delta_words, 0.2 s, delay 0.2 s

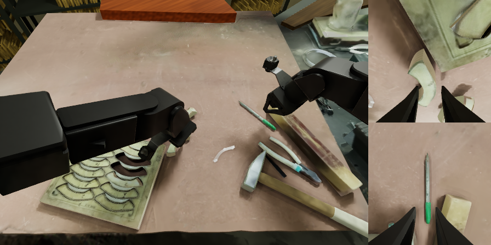R 244 429 360, -23 93 30, 79 0 61, 27. L -14 476 289, 14 97 17, -76 0 65, 32. Camera 500, 0 81 58, 100 0 0

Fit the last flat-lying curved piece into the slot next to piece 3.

R right 0 L left 3 up 1 near 6 tipaway 0 open 1
